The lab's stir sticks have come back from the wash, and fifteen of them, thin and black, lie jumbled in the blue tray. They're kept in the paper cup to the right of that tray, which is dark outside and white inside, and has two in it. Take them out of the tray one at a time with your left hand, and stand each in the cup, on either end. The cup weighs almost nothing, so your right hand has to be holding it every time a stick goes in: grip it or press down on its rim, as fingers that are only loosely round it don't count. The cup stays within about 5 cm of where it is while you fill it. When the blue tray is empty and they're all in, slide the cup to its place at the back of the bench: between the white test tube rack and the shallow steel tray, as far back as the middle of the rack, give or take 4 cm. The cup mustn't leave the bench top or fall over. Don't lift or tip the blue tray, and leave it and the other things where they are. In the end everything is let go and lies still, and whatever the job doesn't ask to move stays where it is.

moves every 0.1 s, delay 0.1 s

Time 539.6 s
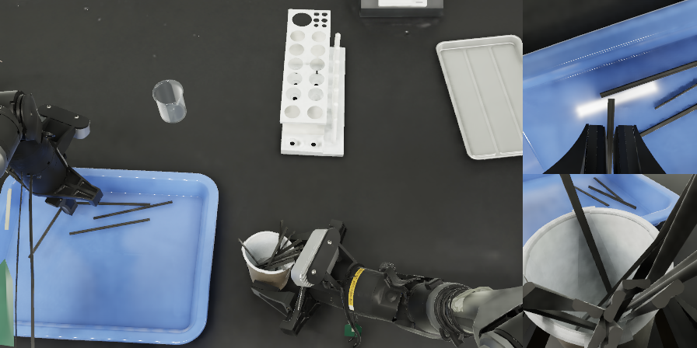C561 R493707330418541540545501589054 L417708354500600499592499460003

L499487504
L499487504503499500500
L499489504
L499492503
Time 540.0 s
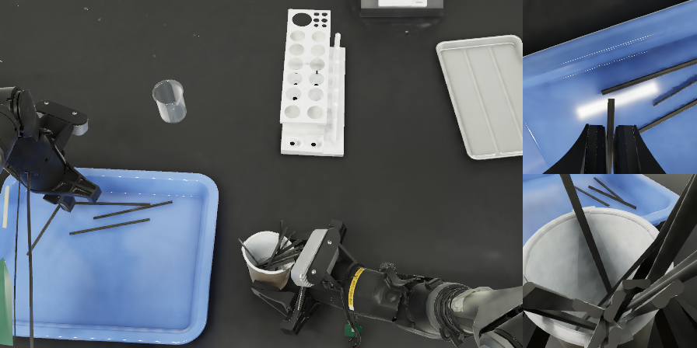C561 R493707330418541540545501589054 L417706355500600501592500460003

L499496501
hold
hold
hold
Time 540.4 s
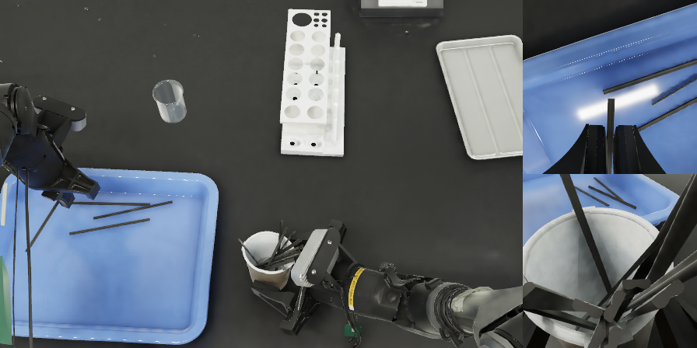C561 R493707330418541540545501589054 L417705355500600502592500460003

hold
L516490499507502502500
L533480498514505504500
L545474497519507504500
L548473498522508504500
L545474497522508503500
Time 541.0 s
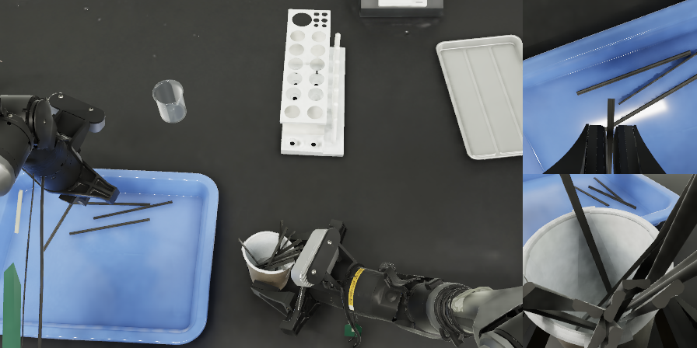C561 R493707330418541540545501589054 L428697353499599515590507457003

L544475497523508501500
L543475498523509499500
L543475498523509498500
L542475499523509496500
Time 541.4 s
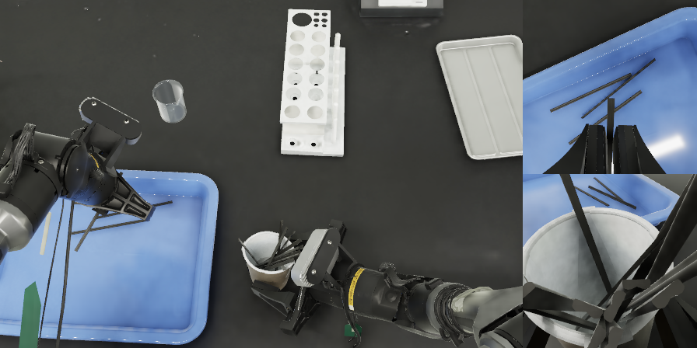C561 R493707330418541540545501589054 L444686348503592539586518453003

L543474499524509495500
L542474499523510493500
L543474499523510492500
L543473499523510490500
